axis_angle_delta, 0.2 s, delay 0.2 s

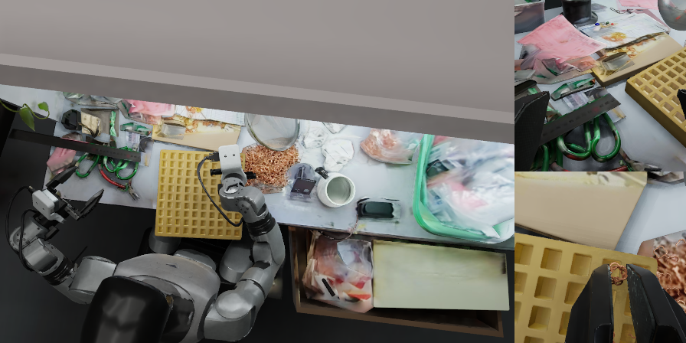R 321 -31 67, 55 25 -79, 41 -91 0, 11. L 163 276 174, 88 -38 -27, -39 -92 4, 82. Camera 248 -124 1011, 6 2 -100, 29 -96 0

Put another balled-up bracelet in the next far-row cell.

right position: 0.0 0.6 -1.6; rotation: -0.34 -0.34 0.88 1.2; gripper: 0.0
left position: 0.0 0.0 0.0
